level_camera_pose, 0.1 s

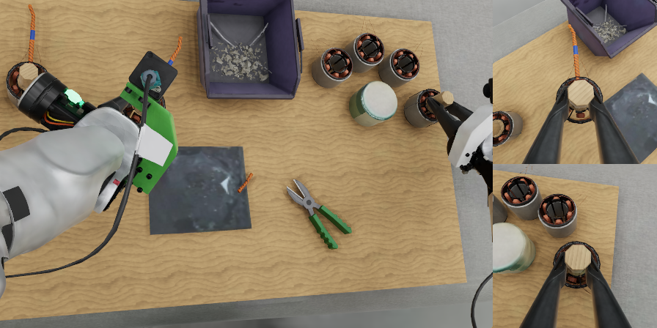R 485 640 251, -19 62 76, 97 0 24, 17. L 92 583 194, 42 61 67, 85 -1 -53, 18. Camera 712, 31 93 21, 95 -32 0
R621660313481562576597500524017 L523646298542561567585499447018

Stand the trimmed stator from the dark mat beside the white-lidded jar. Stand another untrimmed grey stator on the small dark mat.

R621660313480562576597500525041 L525645296551562560577499436005
